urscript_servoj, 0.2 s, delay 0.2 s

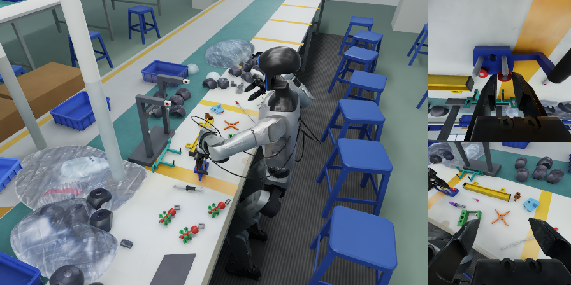R joints 29 -38 -70 -46 34 69 67, 160 -283 176, 74 32 -60, 35 -93 -6, 82. L joints -80 58 -89 -10 33 -21 -63, 284 110 38, 25 2 -97, -5 100 1, 22. Camera -34 966 893, 22 -75 -63, -96 -28 0
servoj([0.4981, -0.6701, -1.2154, -0.8110, 0.5952, 1.2062, 1.1752]) # right
rq_move(0) # right
servoj([-1.3954, 1.0105, -1.5469, -0.1667, 0.5788, -0.3597, -1.0952]) # left
rq_move(186) # left

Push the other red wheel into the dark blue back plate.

servoj([-1.3941, 0.9953, -1.5446, -0.1660, 0.5776, -0.3387, -1.1088]) # left
rq_move(255) # left
